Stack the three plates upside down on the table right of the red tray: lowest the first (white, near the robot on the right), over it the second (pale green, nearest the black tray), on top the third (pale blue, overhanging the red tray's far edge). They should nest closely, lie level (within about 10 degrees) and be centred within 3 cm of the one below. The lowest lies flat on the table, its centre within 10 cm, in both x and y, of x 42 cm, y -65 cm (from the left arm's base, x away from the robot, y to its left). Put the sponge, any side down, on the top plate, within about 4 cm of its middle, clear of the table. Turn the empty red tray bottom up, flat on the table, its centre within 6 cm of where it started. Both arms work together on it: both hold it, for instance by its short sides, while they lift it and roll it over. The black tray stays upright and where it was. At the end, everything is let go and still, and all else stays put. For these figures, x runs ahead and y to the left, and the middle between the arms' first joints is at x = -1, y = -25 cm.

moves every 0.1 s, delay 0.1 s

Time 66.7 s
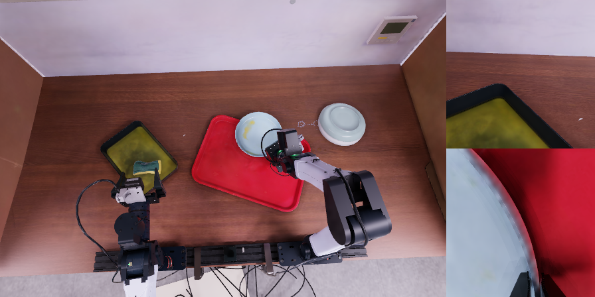C569 R543729332483586548552549430004 L434686301486509599599500514096

R504490504500495493496
R506486506500493490496
R507482507501491488496
R508479508501490487496
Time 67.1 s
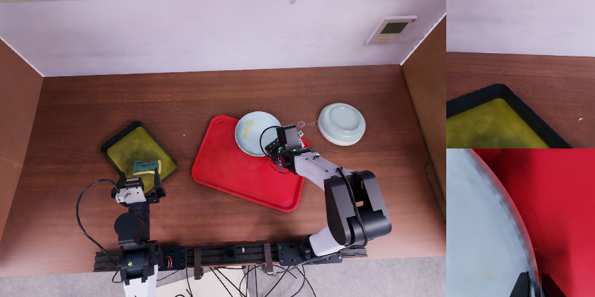C569 R544727333488589544559542431004 L434686301486509599599500514096

R508477509502489486496
R509474511503488485496
R509471513503488484496
R508467516503487483496
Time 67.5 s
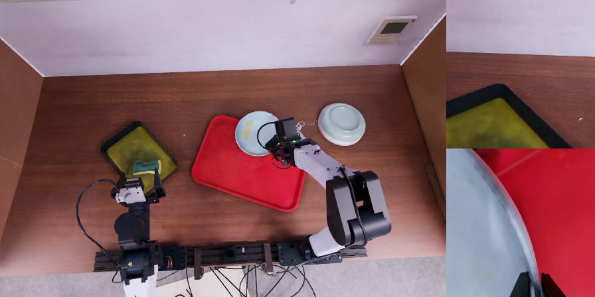C569 R546722333496592539571530437004 L434686301486509599599500514096

R508464520504486483496
R508463522504484481496
R508464521502483479496
R507467523500481477496
